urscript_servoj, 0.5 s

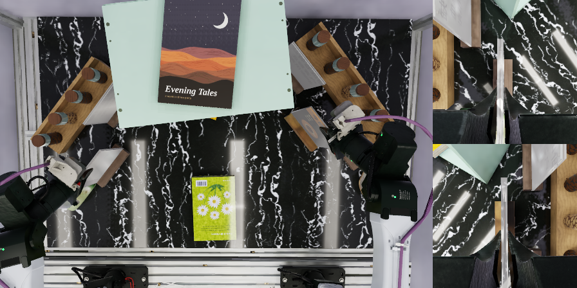R joints -5 110 99 -43 -31 -32, 479 -267 188, 54 48 -69, 62 -78 -6, 7. L joints 14 90 76 -47 37 40, 370 318 187, 54 -48 -69, -61 -79 8, 6. Camera 516 4 1006, -10 -1 -100, 1 -100 1
servoj([-0.0809, 1.9273, 1.7272, -0.7505, -0.5394, -0.5618]) # right
rq_move(234) # right
servoj([0.2503, 1.5624, 1.3290, -0.8209, 0.6488, 0.7037]) # left
rq_move(236) # left

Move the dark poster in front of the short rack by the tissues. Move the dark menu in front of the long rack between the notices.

servoj([-0.0795, 1.9170, 1.7489, -0.7277, -0.5376, -0.5606]) # right
rq_move(255) # right
servoj([0.2615, 1.5532, 1.3618, -0.7973, 0.6544, 0.7175]) # left
rq_move(255) # left
